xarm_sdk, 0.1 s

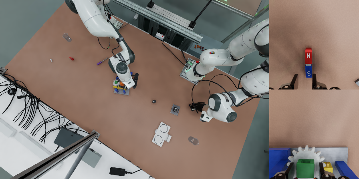R 436 26 79, 0 4 -100, 94 35 2, 44. L 290 641 29, -14 -20 -97, 82 -57 0, 27. Camera 594 201 971, -16 -10 -98, -51 86 -1
right.set_servo_cartesian([435.7, 26.0, 78.9, 179.1, -2.0, 110.3])
right.set_gripper_position(425)
left.set_servo_cartesian([290.3, 641.0, 29.1, -179.7, 14.1, 55.1])
left.set_gripper_position(256)

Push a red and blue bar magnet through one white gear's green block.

right.set_servo_cartesian([435.5, 25.8, 78.8, 179.2, -2.0, 110.2])
right.set_gripper_position(420)
left.set_servo_cartesian([293.8, 637.5, 18.8, -180.1, 14.8, 55.5])
